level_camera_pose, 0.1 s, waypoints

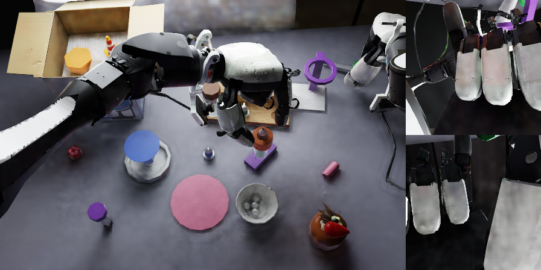R 249 683 499, -60 71 37, -52 1 -86, 53, tips 39 110 70, 43 32 76, 22 73 5, 37 71 -9, 48 71 -25. L 54 609 334, 49 45 -74, 84 -1 55, 44, tips 44 -107 72, 44 -37 75, 22 -72 11, 34 -72 -3, 47 -70 -18. Camera 712, -7 88 47, 100 8 0
R562671375440571537448501414053t500500500i500500500m500500500r500500500l500500500 L513652333549545426584499555044t500500500i500500500m500500500r500500500l500500500

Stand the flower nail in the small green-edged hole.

R561672375439571536450501414050 L513652334549546426583500555049i500499500
